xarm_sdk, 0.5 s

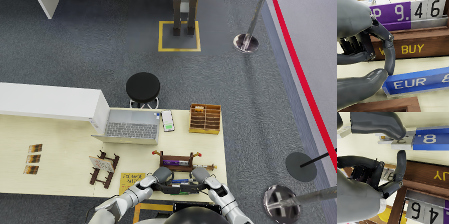R 341 -78 47, -4 34 -94, 99 10 0, 22, tips 67 96 114, 65 118 142, 46 91 76, 21 106 83, 1 113 79. L 331 34 45, -9 -43 -90, -94 33 -7, 0, tips 58 -117 75, 55 -127 120, 32 -104 59, 13 -114 66, -8 -116 61. Camera 71 36 1385, 47 3 -88, 6 -100 0
right.set_servo_cartesian([340.9, -77.5, 47.2, -180.0, -20.0, 96.0])
right.set_gripper_position(192)
right.move_thumb(66.8, 96.0, 114.3)
right.move_index(64.8, 118.4, 141.7)
right.move_middle(45.8, 90.6, 75.6)
right.move_ring(20.7, 105.8, 83.2)
right.move_little(1.1, 113.3, 78.8)
left.set_servo_cartesian([330.9, 33.6, 45.0, -175.6, -25.9, -111.3])
left.set_gripper_position(0)
left.move_thumb(58.0, -116.9, 74.8)
left.move_index(54.8, -127.3, 120.0)
left.move_middle(31.9, -103.6, 59.1)
left.move_ring(12.9, -113.7, 66.1)
left.move_little(-8.3, -115.6, 61.1)

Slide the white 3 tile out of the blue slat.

right.set_servo_cartesian([342.8, -78.2, 33.0, -180.2, -20.0, 96.1])
right.set_gripper_position(59)
right.move_thumb(64.7, 99.8, 106.3)
right.move_index(63.4, 114.7, 140.0)
left.set_servo_cartesian([330.7, 33.3, 45.1, -175.6, -25.9, -111.3])
left.move_thumb(58.0, -116.9, 75.0)
left.move_index(54.7, -126.5, 119.6)
